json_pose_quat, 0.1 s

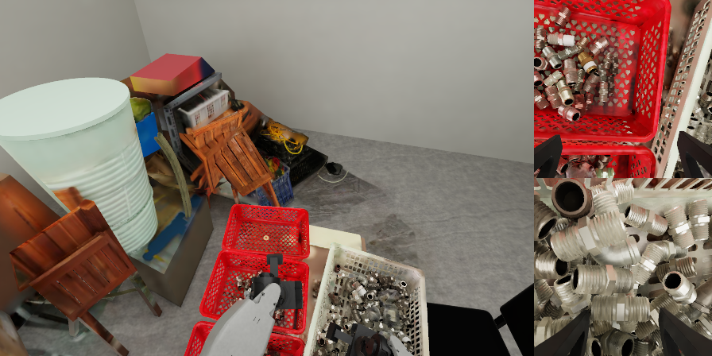R 416 -200 70, 36 9 -93, 86 -43 29, 54. L 496 19 217, 37 -19 -91, -8 -98 17, 89. Base. Camera 157 61 968, 75 -1 -66, -1 -100 0
{"right": {"position": [0.416, -0.200, 0.070], "rotation": [0.062, 0.827, 0.530, 0.177], "gripper": 0.054}, "left": {"position": [0.496, 0.019, 0.217], "rotation": [0.092, 0.977, -0.020, 0.191], "gripper": 0.089}, "base": [0.000, 0.000, 0.000]}

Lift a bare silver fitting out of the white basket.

{"right": {"position": [0.419, -0.199, 0.072], "rotation": [0.063, 0.826, 0.531, 0.181]}}
